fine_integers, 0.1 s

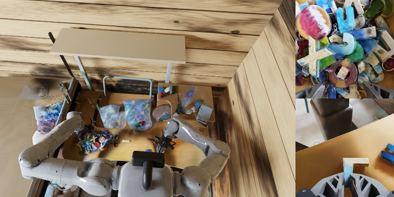R 245 -75 17, -54 30 -78, 48 88 0, 8. L 309 448 69, 5 -1 -100, -31 95 -3, 48. Camera -99 -3 1283, 52 3 -85, 8 -100 1
24474,-7533,1721,-6177,-24047,-2205,830,30935,44827,6891,-4913,30594,-298,4783

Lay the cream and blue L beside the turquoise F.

24456,-7529,1725,-6092,-24064,-2183,2330,30959,44838,6907,-4918,30594,-289,4814
